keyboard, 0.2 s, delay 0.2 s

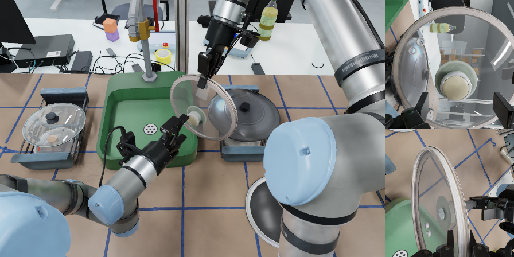R 43 480 535, -29 84 -46, -45 -54 -71, 17. L -7 568 450, 54 13 83, 7 -99 11, 75. Camera 869, 2 79 62, 100 -3 0

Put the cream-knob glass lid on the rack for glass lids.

R> x17 L> w1 x40
